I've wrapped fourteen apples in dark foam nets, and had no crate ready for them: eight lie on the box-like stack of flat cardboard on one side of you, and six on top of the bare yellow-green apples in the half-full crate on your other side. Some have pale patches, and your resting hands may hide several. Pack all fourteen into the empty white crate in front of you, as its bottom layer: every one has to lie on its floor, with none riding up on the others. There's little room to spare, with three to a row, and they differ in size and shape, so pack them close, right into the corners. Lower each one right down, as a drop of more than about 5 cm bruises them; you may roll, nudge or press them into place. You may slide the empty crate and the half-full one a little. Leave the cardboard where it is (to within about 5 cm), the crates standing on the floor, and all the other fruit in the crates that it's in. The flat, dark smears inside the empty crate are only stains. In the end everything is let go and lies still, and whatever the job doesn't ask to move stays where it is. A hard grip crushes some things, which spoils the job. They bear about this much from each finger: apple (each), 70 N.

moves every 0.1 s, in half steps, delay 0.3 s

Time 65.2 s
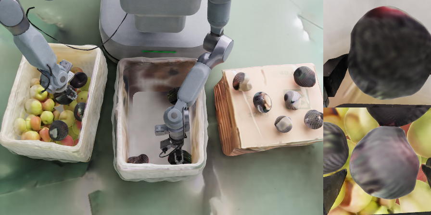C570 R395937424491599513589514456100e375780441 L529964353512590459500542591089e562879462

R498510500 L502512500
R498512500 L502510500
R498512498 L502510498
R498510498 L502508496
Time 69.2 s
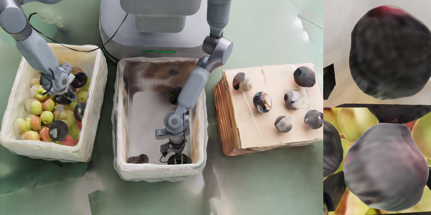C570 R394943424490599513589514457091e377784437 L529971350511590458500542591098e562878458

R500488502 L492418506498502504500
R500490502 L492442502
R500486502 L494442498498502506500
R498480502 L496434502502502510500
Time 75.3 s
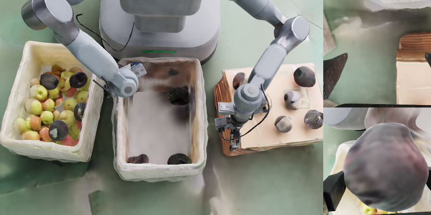C570 R460884425482586548547551428090e418753414 L573894360493597478499522598098e626835451

R546508503506504500490 L554500499512500498500
R552514505508508500490 L564500502516500498500e514440482
R562518510508508500490e529546473 L584498498518498494500e515430476
R540514505506506500490 L560498496512500494500
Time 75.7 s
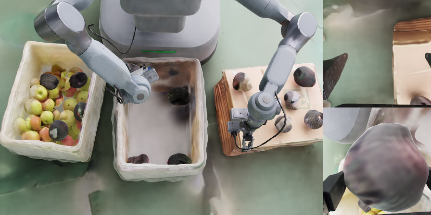C570 R472885426483582555544556430090e426758408 L585894360494599488500512599098e629826449

R528526507502506502490 L556500500510500496500
R524540507500508504490 L564500506512500498500
R526548511500508504490 L580498508514500496500
R518532508500506502490 L556498506510500496500
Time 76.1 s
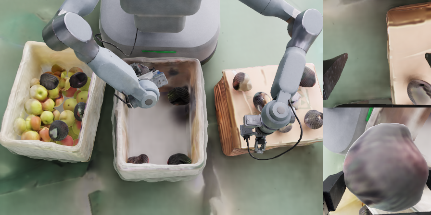C570 R480888427486580559540559430090e431765404 L597894360496600498500502600098e631816446

R506542508498506504490 L552500511506500494500
R498560508494508506490 L559502520506500494500e510474510
R494574514494510508490 L573502526506500494500e512474514
R496548512498506506490 L550500515
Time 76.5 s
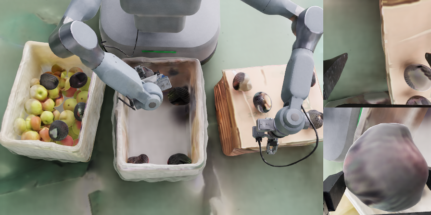C570 R484896428487580558535559427090e434771401 L609894361498600505501495600098e632809444

R496548512498506506490 L543500521502500496500
R496562508494510506490 L551502529500500496500
R492574514494512508490 L567504538500500494500
R496548512496508506490 L543504527e513478526
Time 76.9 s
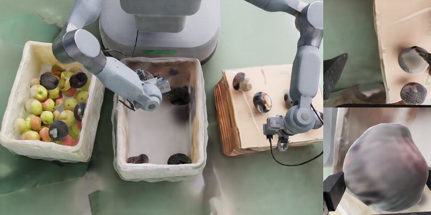C570 R483908429486582555529557423090e435778400 L620894365501600508501492600098e634805447

R496548510496506504490 L537504527500502496500e511476526
R496562510494508504490 L551500531498504494500
R492574516494512508490 L565502542498502492500
R494550514496508506490 L541502527
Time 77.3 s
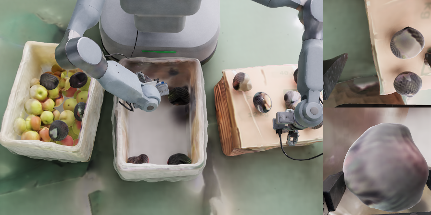C570 R482920430487584552522554418090e435787398 L631895371504600508500492600098e637803453

R496550510496508504490e516528496 L537504527500502496500
R498562508494510504490e520536499 L549504531500502494500
R490574512492510508490 L565504542500500494500
R492550512496506506490 L541504527
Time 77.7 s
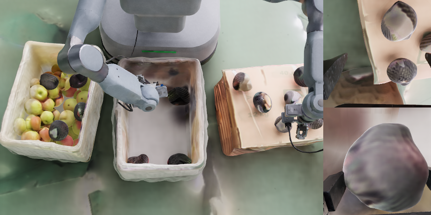C570 R481932431487586549514550415090e436795398 L641895377508599507500493600098e639800460

R496542512498506504490 L541508527500502496500
R498548506496508504490 L551512529500502494500
R496552510496508504490e516532502 L561514538500500492500
R498534510498506502490e522516499 L539510525
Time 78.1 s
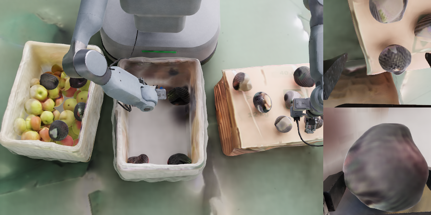C570 R480943432487588545508546412090e438803398 L651895383511599506500494600098e641799466

R498522506 L530512519
R498516504498502502490 L528514515502502498500
R498516506 L532514517
R500512508 L526512513502500496500
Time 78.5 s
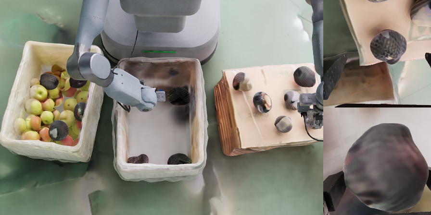C570 R480951432487589543503544410090e440808398 L661897388514599505501494600098e642798471

R500510506500502502490e516500498 L520510511
R500506504e516496498 L512508508
L510508506
L510510504
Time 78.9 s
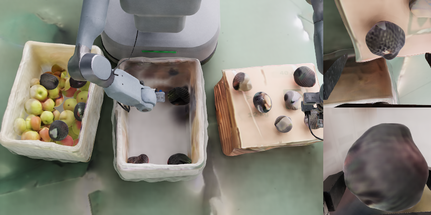C570 R479954433487590542501543410090e441809398 L666899390516599506501494600098e642798471

L510510506502502498500
L508510504
L506510502
L506508502
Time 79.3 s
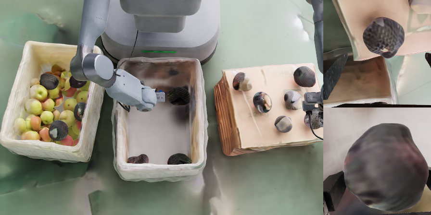C570 R479955433487590542501543410090e443809398 L668901391516598506501493600098e642798471

Re510492498 L504504502
Re510492498
hold
hold
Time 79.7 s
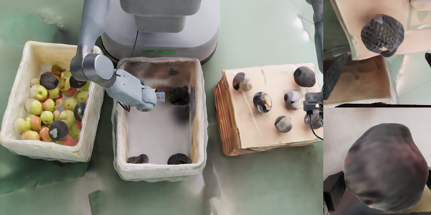C570 R479955433487590543500543410090e443809398 L669902392517598507501493600098e642799471

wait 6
R502502500 L500504500
R502504500 L500508500
R500504500 L502510500
R500506500 L502512502
R500506500 L502512502
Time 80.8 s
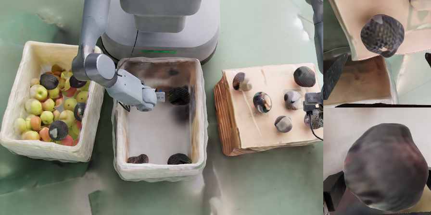C570 R479955433487590542501543410090e444809398 L669903392517598507502493600098e642799471

R500504500 L500510502
R500504500 L502508500
R500506500 L502510500
R500508500 L502512500
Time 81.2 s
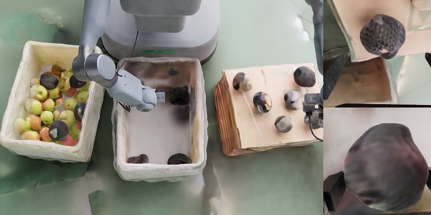C570 R479956433487590542501543410090e444809398 L670905392517598507502493600098e641799470

R500504500 L500510502
R500504500 L500510500
R500506500 L500510500
R500506500 L500512500
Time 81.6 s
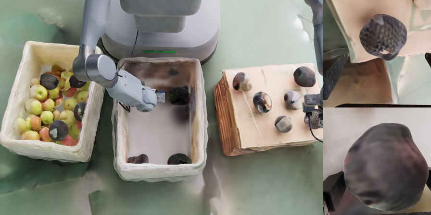C570 R479956433487590542500543410090e445810398 L670907392517598507502493600098e641800469

R498504500 L500510502
R500504500 L500510502
R500506502 L500510500
R500506502 L502512500
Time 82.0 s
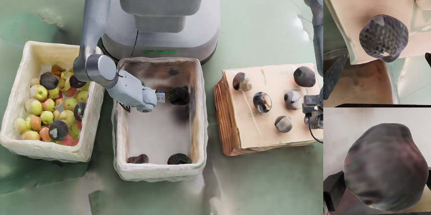C570 R479957433487590542500543410090e445811398 L670908392517598507502493600098e641800469

R500506500 L500508500
R500506498 L502510502
R500506500 L500512502
R498508500 L500512502
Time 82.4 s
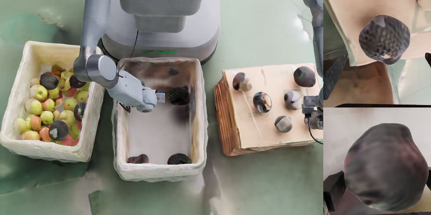C570 R479958433487590542500543410090e445811398 L671910392517598507502493600098e641800468

R500506500 L500508502
R500506500 L500508500
R500508500 L502512502
R500510500 L502514502
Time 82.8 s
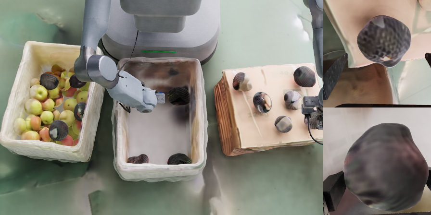C570 R479959433487590542501543410090e445812399 L671912392517598507502493600098e641801467

R498506500 L500508502
R500506500 L500508500
R500508500 L500510500
R500510500 L502512502
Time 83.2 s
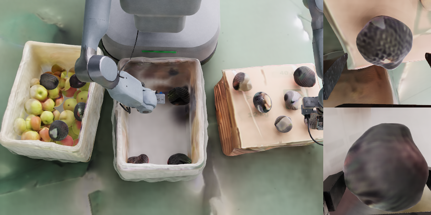C570 R479960433487590542500543410090e446813399 L671914392517598507502493600098e641801467

R498506500 L502508502
R500506500e490510502 L500510502
R500508500e490512504 L500512500
R502510500 L500512502
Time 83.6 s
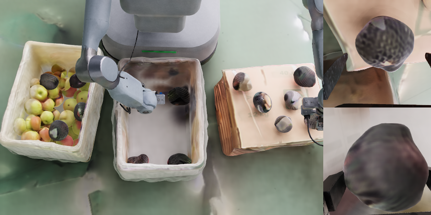C570 R479962433487590542501543410090e446814399 L672916392517598507502493600098e641802466

R500508500 L502512502
R498508500 L502512502
R498508500 L502512502
R498508500 L500512500
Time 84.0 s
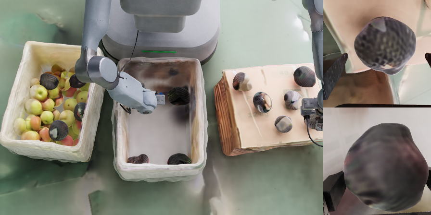C570 R479963433486590542501543410090e445816400 L672918393517598507502493600098e640802465

R496506502 L500512502
R496506502 L500512502
R494504502 L502512502
R494502504 L502512500
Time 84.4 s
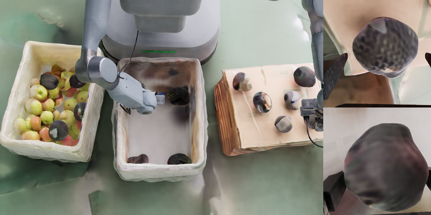C570 R479964434487590542501543410090e445817400 L672920393517598507502493600098e640803465

R492502504 L502512502
R494502506 L502512502
R494504504 L502512502
R496506504 L500512500
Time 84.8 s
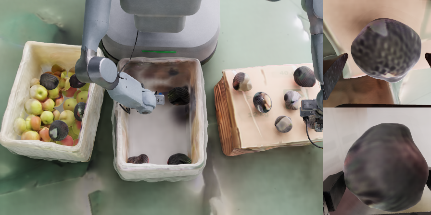C570 R479965434487590542501543410090e445818400 L673922393517598507502493600098e640804464

R496508502 L502510502
R496508500 L502510502
R498508498 L500506502
R498508500
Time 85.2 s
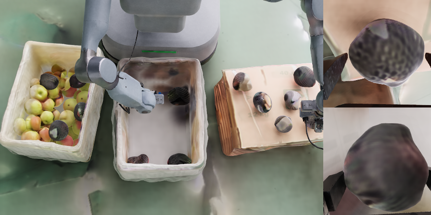C570 R478965435487590542501543410090e445818400 L673925393517598507502493600098e640804463

R498510500
R500512500
R500512500
R500512500e492514506
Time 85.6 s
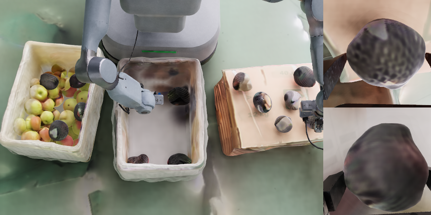C570 R478967435487590542500543410090e445819400 L674926393517598507502493600098e639805462

R498512500e492514506
R500500500
R500500500
hold
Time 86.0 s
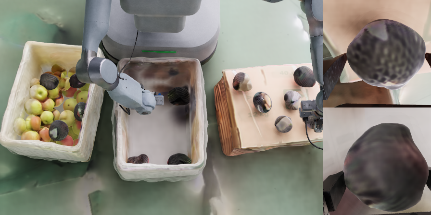C570 R478968435486589543501543410090e445821401 L673926393517598507501493600098e639805462

hold
hold
R500502500500500500514 L500500500500500500460
R500502500500500500510 L500500500500500500460
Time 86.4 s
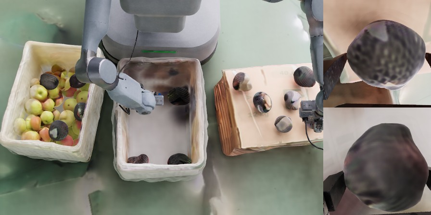C570 R478968435486590542501543410090e444821401 L673926393517598507501493600098e639805462

R500502500500500500507 L500500500500500500460
L500500500500500500460
L500500500500500500460
L500500500500500500460
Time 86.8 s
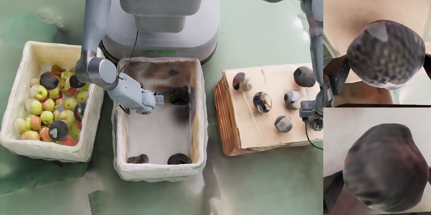C570 R478968435486589543501543410098e444821401 L673926393517598507501493600083e639805462

hold
R500478494 L500480500
R502456490 L498458498
R504420482 L492422494500502502490
R506396482 L482400490500506504490
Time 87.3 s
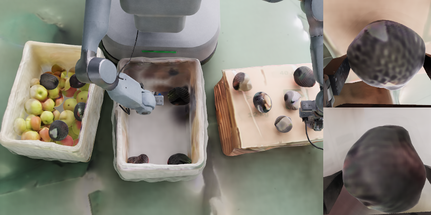C570 R478968435486589543501543410099e444820401 L673925393517598507501492600083e640804463

R502382488494500500500 L462394487500514510490
R498382498490498502500 L446400487502522516490
R496380512492496502500 L436404486501528520490
R496380510490496502500e518364502 L438404488499528520490
